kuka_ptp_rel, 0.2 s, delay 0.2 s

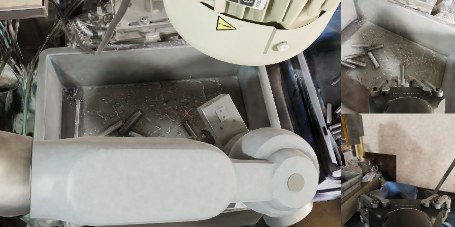R joints -131 51 121 121 65 -34 -55, 304 -452 290, 88 38 -28, 39 -92 0, 102. L joints 144 50 -97 -124 -153 -33 -82, 462 142 56, 53 20 -82, 49 -86 11, 23. Camera 159 194 730, 46 -1 -89, -2 -100 0

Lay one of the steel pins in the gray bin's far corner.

L: PTP_REL {A1 0.86, A2 -0.09, A3 0.81, A4 0.84, A5 0.63, A6 0.22, A7 1.25}
L: GRIP(22.9)
